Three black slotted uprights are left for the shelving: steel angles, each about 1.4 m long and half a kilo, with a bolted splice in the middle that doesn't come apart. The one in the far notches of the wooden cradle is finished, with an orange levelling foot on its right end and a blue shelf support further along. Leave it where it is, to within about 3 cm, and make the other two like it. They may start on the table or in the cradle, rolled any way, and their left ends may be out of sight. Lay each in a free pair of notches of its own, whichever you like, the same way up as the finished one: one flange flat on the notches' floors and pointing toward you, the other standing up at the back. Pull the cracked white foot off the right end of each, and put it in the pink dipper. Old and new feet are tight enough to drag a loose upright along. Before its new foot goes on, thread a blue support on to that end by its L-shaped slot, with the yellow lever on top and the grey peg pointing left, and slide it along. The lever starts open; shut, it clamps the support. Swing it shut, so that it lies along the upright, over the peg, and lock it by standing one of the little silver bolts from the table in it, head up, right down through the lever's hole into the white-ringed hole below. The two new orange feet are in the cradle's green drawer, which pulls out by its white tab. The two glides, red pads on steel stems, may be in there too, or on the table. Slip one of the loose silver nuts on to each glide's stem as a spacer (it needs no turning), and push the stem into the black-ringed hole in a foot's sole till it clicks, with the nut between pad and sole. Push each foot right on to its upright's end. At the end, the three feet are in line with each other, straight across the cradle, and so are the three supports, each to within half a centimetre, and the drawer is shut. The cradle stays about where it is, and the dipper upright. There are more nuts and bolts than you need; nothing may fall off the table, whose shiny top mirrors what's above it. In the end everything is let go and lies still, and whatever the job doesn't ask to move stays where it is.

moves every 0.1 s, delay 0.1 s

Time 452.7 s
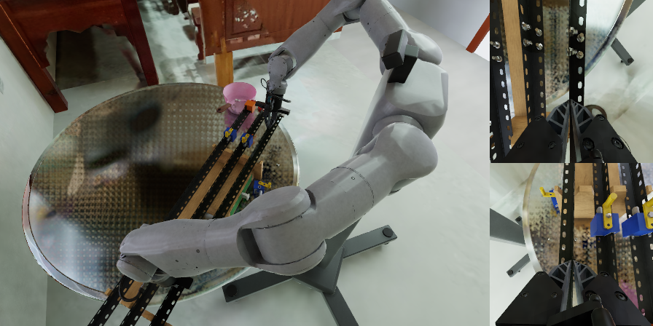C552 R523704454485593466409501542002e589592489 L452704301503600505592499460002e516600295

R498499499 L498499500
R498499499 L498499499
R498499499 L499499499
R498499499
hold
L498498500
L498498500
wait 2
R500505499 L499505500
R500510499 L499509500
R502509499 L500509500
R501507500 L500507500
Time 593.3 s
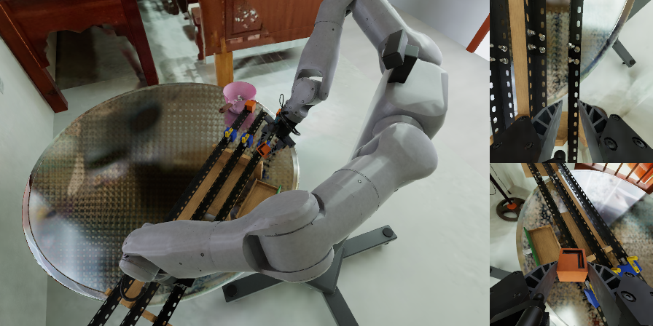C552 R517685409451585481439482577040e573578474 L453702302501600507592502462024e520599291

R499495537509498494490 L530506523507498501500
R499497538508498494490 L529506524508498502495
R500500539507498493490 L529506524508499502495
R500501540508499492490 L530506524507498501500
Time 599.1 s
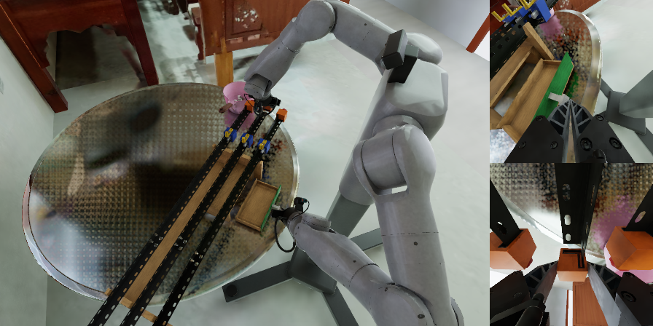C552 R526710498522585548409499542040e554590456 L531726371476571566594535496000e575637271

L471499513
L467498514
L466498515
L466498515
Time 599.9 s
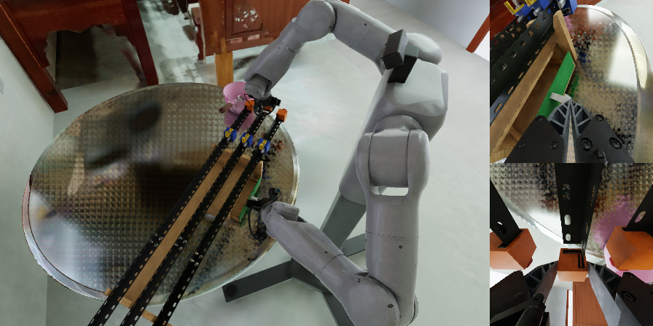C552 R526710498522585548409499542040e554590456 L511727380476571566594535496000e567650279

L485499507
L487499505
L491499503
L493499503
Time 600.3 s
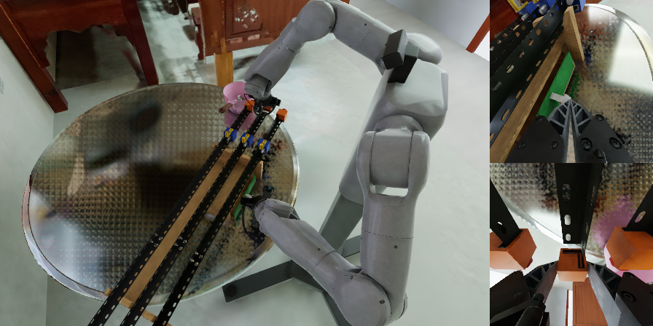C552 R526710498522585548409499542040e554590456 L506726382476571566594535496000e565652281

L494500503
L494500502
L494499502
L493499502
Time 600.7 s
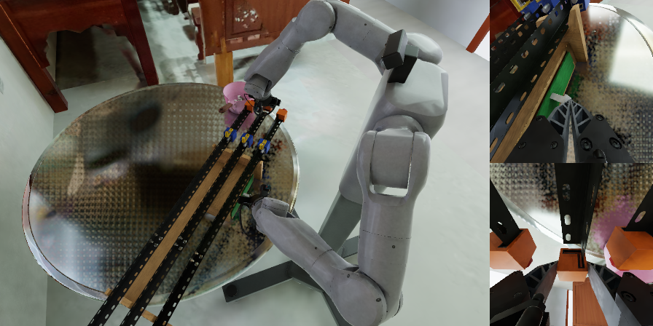C552 R526710498522585548409499542040e554590456 L504727383476571566594535496000e564654282

L493499502
L495500501
L497499501
L497498500
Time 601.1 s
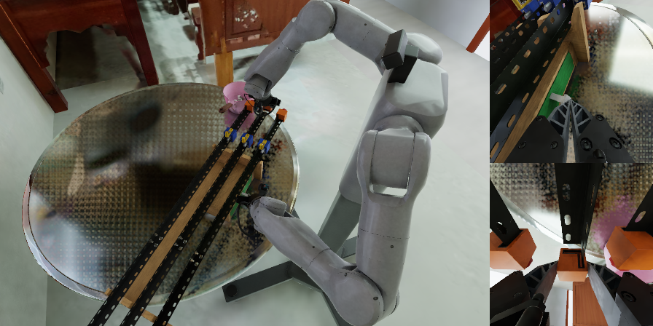C552 R526710498522585548409499542040e554590456 L503727384477571566594534496000e563654283

L497498500
L497498500
L497498500
L497498500
L497498500
L497498500
L497499500
L497499500
L497499500
L497499500
L497499500
L507488492500500500514
L517477484499500500506
L501471479494501498508
L482471478490502495500
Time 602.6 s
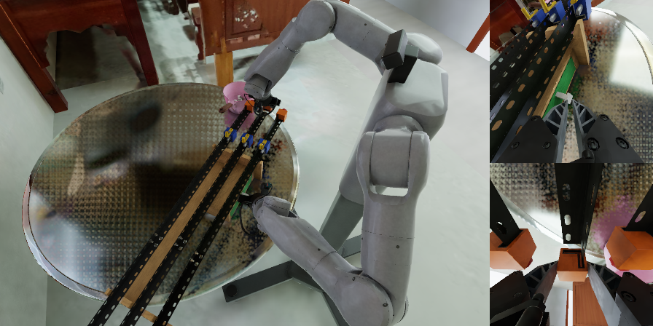C552 R526710498522585548409499542040e554590456 L505720380476572565594534497007e563649279

L465465480489502496513
L463465481489502496509
L465472483491503497511
L468480484492503497507
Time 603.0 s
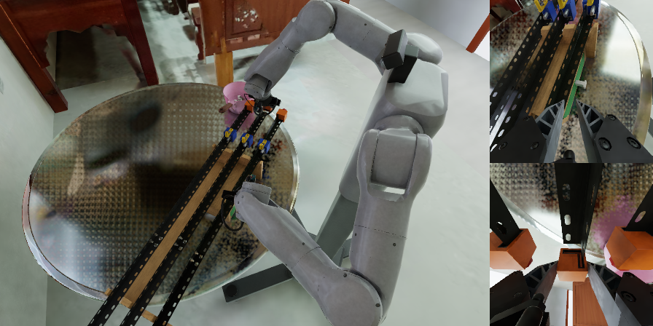C552 R526710498522585548409499542040e554590456 L493707372483583554596527489020e551642278

L474486485493503496500
L471489486493504496500
L469493485493506496500
L471493487494506496500
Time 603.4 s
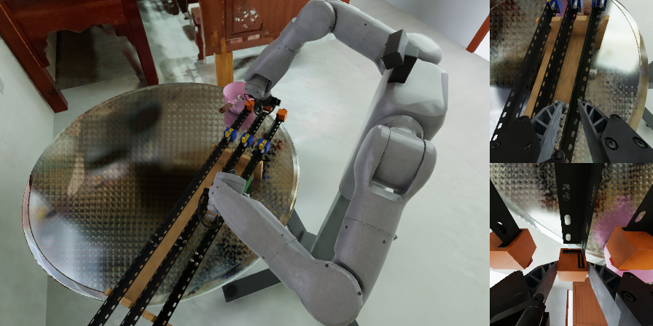C552 R526710498522585548409499542040e554590456 L481701366491588546596520481025e541639281

L471497487494506495500
L469500487493507494500
L471501489494507494500
L482500495497504496500
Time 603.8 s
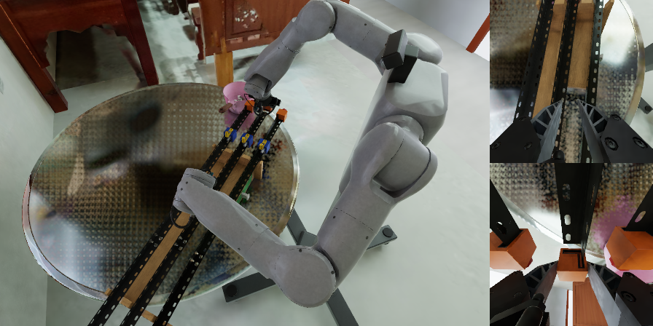C552 R526710498522585548409499542040e554590456 L468700360501593538595511470025e530640290

L486502495497504497500e483489511
L488504492496505496500e482487511
L486502490495504497500
L490502494497503497500
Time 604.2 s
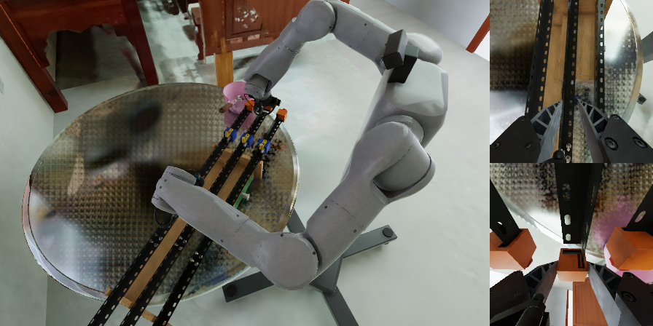C552 R526710498522585548409499542040e554590456 L461700357506594534593507464025e523637296

L493503496498503497500
L495504495498502497500e491490506
L497503496498502498500e491487503
L497502493497502498500
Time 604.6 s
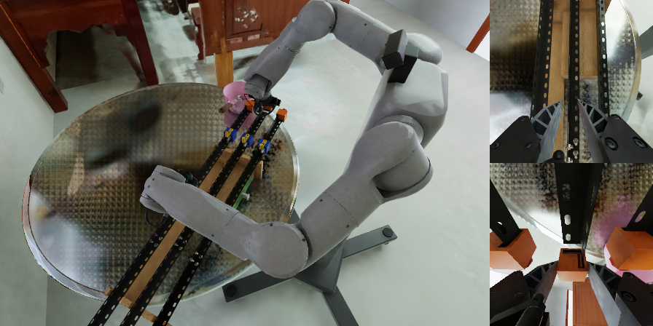C552 R526710498522585548409499542040e554590456 L458700356510594532592504461025e519635300

L497502495498501498500
L498503496498501498500
L499504496498502498500
L500503497e494489502
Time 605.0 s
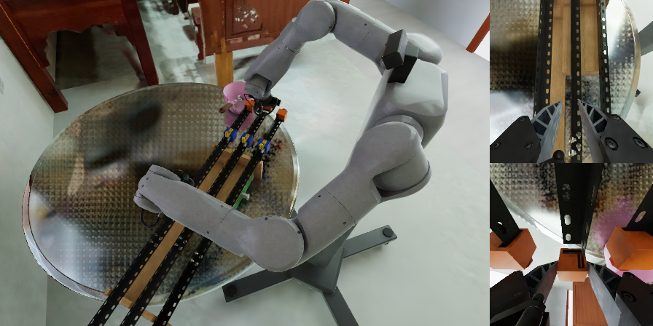C552 R526710498522585548409499542040e554590456 L455700355511595530591502459025e517633302

L502503498e496489499
L502502494
L503503496
L503503497
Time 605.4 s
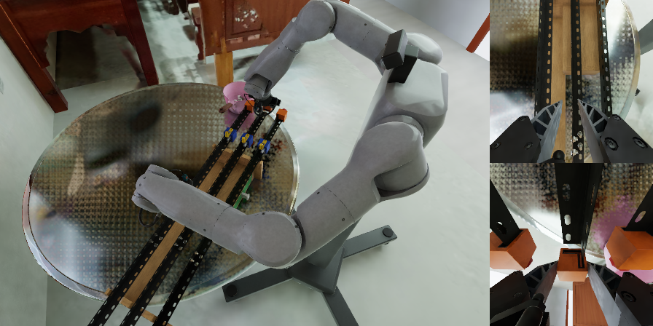C552 R526710498522585548409499542040e554590456 L455700355512595529591502458025e516630302

L503503498
L503503498
L503503498
L504503498
L504503498
L503502498
L503502498
L503502498
L503502498
L503502498
L502502499
L501501499
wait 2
L503509501
L504515503
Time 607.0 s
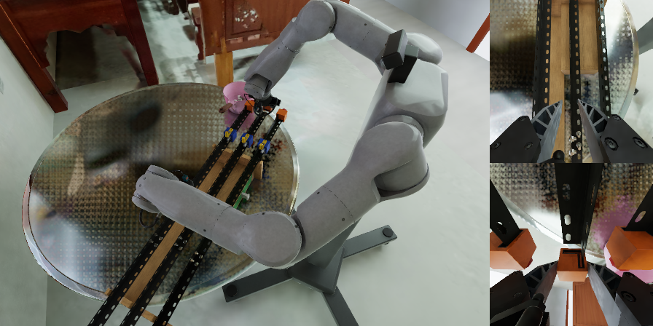C552 R526710498522585548409499542040e554590456 L455700354512595529591501458025e516631302

L506517503
L504511502
L503509502e498496501
L502509503e497494501
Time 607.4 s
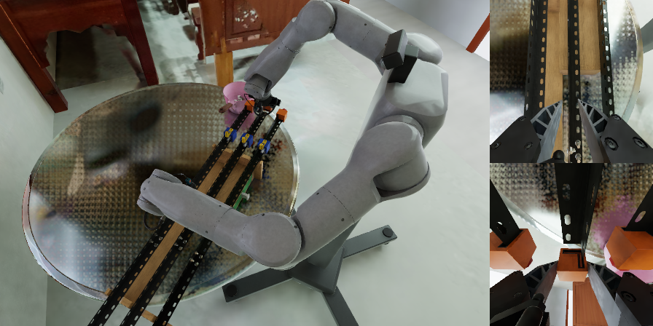C552 R526710498522585548409499542040e554590456 L457706356513595529591500458025e516632302

L500507500
L499505500
L500504502
L501505502
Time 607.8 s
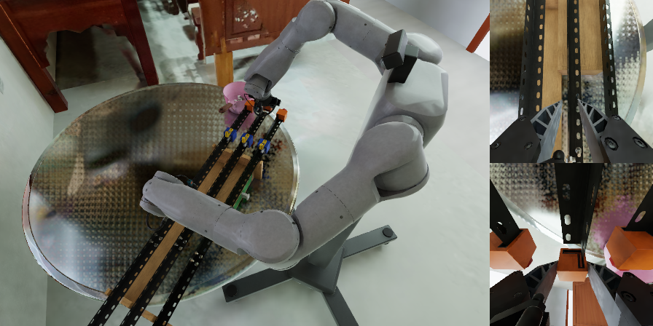C552 R526710498522585548409499542040e554590456 L457708356513595529591500458025e516631302

L501507502
L501506501
L501503500
hold
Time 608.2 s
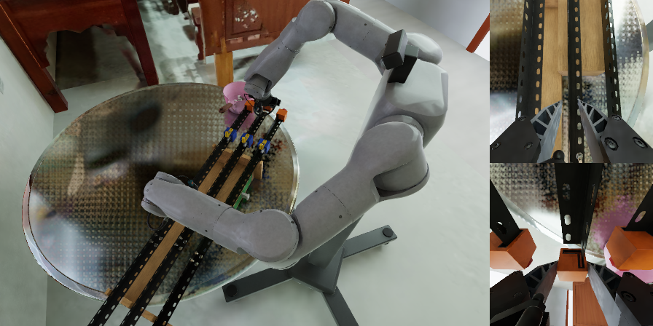C552 R526710498522585548409499542040e554590456 L457710357513595529591501458025e516632303

L500501500499500500474
L500501500499500500474
L500501500500500500488
hold
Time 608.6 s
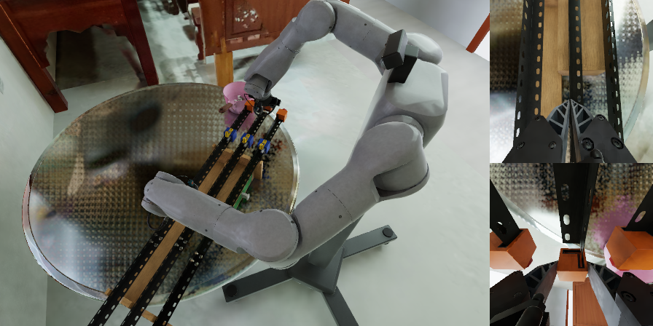C552 R526710498522585548409499542040e554590456 L457710357513595528591500458002e516632303

hold
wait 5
R499500496
R498500492499501500490
R497500489
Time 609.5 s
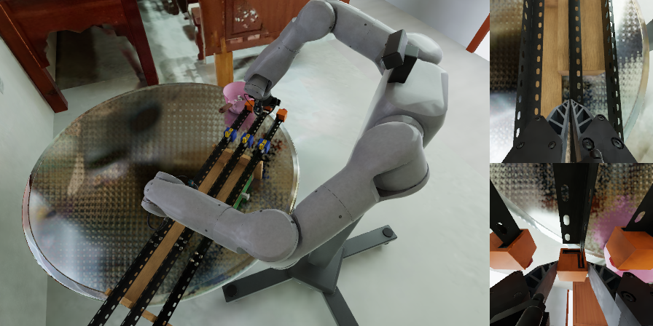C552 R526710497522585548410500543040e553590456 L457710357513595529591500458002e516632303

R497500491
R497500494
R498500495
R498500494
